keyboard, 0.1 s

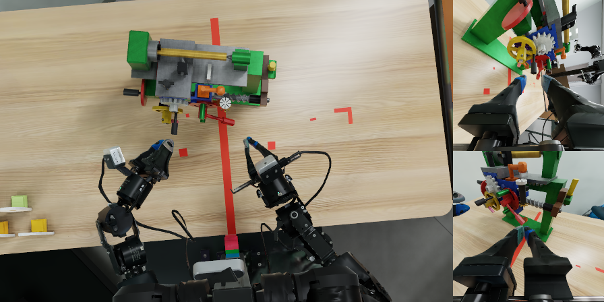R 44 1295 130, -49 20 85, 87 1 49, 0. L -130 1282 123, 50 26 83, 50 -87 -3, 29. Camera 1470, 0 100 8, 100 0 0

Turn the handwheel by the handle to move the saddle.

L> d3 f1 w5
